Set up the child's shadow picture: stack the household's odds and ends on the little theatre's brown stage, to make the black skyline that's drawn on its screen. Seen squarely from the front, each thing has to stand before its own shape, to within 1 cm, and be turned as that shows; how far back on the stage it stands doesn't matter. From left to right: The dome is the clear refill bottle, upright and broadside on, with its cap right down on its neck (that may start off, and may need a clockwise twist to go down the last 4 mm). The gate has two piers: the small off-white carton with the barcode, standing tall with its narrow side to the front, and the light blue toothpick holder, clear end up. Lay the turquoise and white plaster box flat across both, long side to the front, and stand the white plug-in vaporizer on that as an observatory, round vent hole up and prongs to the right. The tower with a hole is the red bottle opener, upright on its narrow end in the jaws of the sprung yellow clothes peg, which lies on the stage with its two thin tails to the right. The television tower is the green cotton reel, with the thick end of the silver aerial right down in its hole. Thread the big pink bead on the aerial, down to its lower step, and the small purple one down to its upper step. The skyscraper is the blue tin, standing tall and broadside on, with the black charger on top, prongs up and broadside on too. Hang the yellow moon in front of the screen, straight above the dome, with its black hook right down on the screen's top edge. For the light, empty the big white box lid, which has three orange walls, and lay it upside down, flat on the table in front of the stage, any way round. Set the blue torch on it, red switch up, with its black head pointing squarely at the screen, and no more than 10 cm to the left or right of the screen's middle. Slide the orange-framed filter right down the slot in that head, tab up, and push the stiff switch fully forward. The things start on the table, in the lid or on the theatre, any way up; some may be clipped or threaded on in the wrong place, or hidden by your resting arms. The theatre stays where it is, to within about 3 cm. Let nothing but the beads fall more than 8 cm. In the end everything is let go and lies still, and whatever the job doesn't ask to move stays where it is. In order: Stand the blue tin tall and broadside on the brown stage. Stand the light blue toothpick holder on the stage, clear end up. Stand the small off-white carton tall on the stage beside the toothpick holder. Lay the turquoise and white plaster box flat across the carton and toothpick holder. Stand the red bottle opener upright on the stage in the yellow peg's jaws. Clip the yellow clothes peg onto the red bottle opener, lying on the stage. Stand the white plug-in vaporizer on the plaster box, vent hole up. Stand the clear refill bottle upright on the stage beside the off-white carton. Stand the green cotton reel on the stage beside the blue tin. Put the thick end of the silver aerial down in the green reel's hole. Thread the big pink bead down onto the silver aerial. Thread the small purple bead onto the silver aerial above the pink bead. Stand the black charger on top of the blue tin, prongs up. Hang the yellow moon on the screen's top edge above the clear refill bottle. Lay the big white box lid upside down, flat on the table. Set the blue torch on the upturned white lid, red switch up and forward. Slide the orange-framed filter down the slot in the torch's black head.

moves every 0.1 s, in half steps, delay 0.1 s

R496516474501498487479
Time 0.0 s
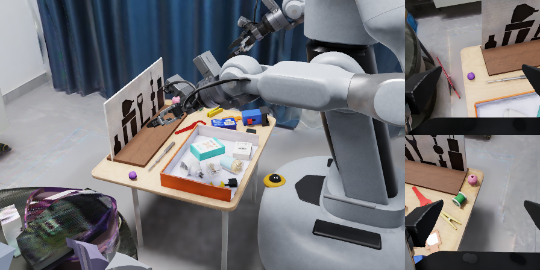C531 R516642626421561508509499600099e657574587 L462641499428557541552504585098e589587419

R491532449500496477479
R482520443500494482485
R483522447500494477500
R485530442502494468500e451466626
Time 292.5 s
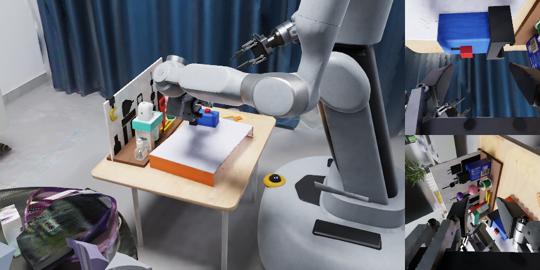C531 R522649614414549486551583478037e653550621 L493662563524565572406497534072e542600451

R509522479485512489500 L484468452500496506500
R510526481484514487500e515524469 L481474441498496509500e526498465
R511526479484514485500e519528462 L479476433498496509500e530498464
R508520484483516488500 L478476435500494510500
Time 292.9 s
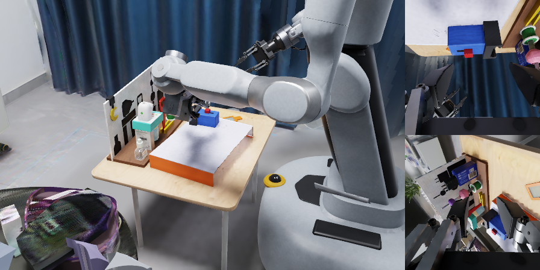C531 R524655610418556488556574464037e654553617 L490656551519567571405493531072e546599442

R505518486484516487500 L477480434499494511500
R506522484484516487500 L477482434499494511500
R504520483483516488500e517540444 L478480435499494511500
R504520483484516487500e518548432 L479482433499494511500e537496474
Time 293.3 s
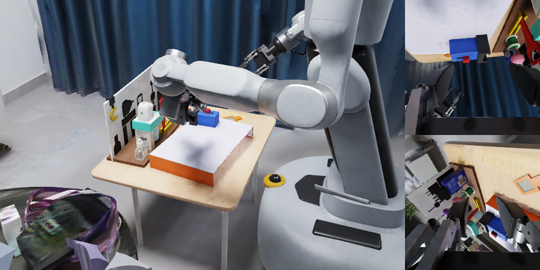C531 R526660607423563490558563449037e656557612 L485652538511569571405486527072e551597434

R503516489484518487500 L478482435499494511500e538496480
R505518488484516487500 L478484435499492511500
R503518487484514487500e504540443 L476484430497492511500
R502520485484514487500e503550429 L479484431497494511500
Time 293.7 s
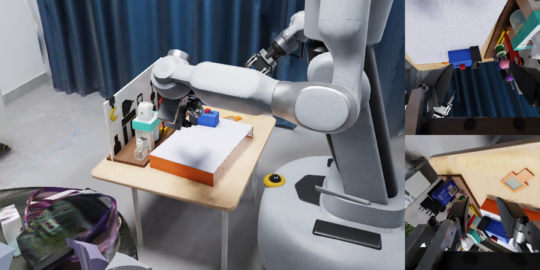C531 R528665604430571491558550436037e658564603 L480649524502571571405480523072e557596428

R500516492485518489500 L477482434499494511500
R500518492484518487500 L479484433499494511500e531492482
R501520487484516487500e488540443 L479486431497494511500e532494488
R500520485484514487500e485546432 L479484433498494509500
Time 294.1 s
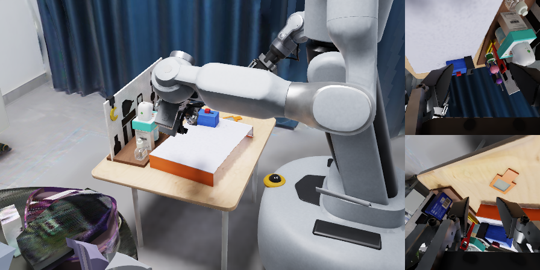C531 R529669602435576491555538425037e658570594 L476646512494572569406473519072e561593422

R501522489483518488500 L478484429498494509500
R500522494485518489500 L476486430496494509500
R503526487484516487500e474538447 L479486433498494507500
R502528485486514487500e469542435 L481486441500496506500e515496494
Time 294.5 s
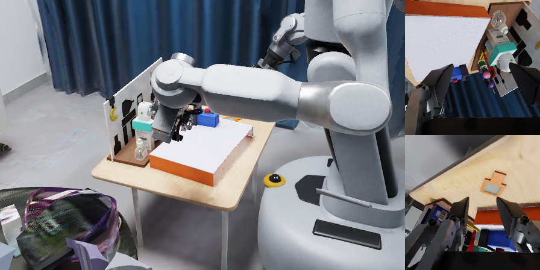C531 R531675599443581488548521415037e654578584 L471643497486572568407467515072e566590417

R496520491487514491500 L483490447498496507500e513500501
R497516497490510494500 L487494458
R499510496495506495500e479522458 L493496473
R498516492494508493500e472526447 L497498486
